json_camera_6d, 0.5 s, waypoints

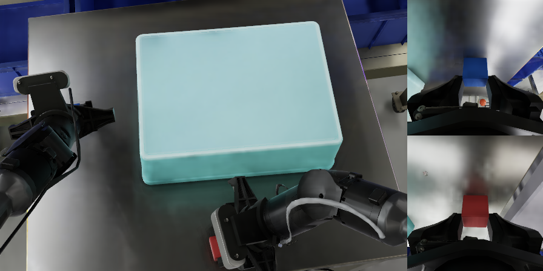R 26 170 725, -55 44 71, 26 90 -35, 34. L -229 -41 810, -12 -28 95, -98 17 -7, 33. Camera 763, 0 -38 -92
{"right": {"position": [0.026, 0.170, 0.725], "rotation": [0.795, 0.013, 0.607, 0.256, 0.900, -0.354], "gripper": 0.034}, "left": {"position": [-0.229, -0.041, 0.810], "rotation": [0.144, 0.945, 0.292, -0.982, 0.172, -0.072], "gripper": 0.033}}

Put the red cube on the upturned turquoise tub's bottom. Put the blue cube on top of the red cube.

{"right": {"position": [0.037, 0.124, 0.661], "rotation": [0.841, 0.175, 0.512, 0.067, 0.905, -0.419], "gripper": 0.021}, "left": {"position": [-0.224, -0.051, 0.760], "rotation": [0.087, 0.966, 0.244, -0.991, 0.108, -0.074], "gripper": 0.020}}
